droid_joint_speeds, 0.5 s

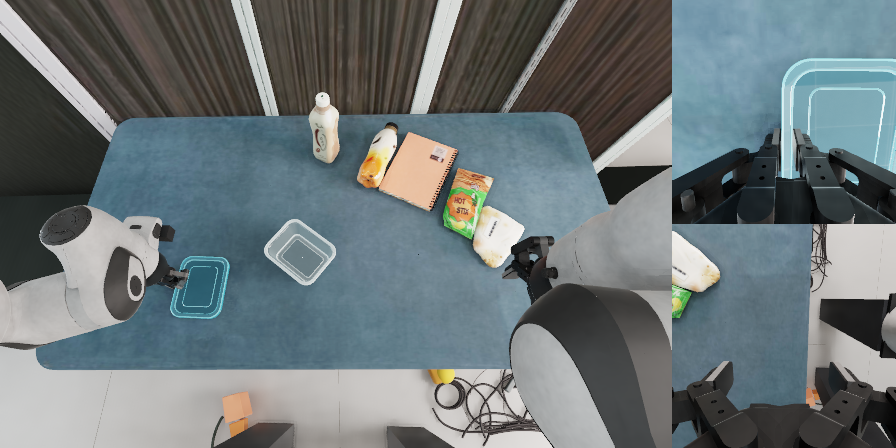R joints 0 -39 0 -153 -1 113 44, 334 -253 300, -1 -1 -100, -100 -2 1, 85. L joints 17 16 0 -146 0 162 -27, 433 382 27, 0 0 -100, -3 -100 0, 11. Camera 244 -14 767, 42 3 -91, 2 -100 -2

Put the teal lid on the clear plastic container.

[0.00, 0.00, 0.00, 0.00, 0.00, 0.00, 0.00, 0.00, -0.14, -0.47, 0.01, -0.08, -0.01, -0.40, -0.54, 1.00]
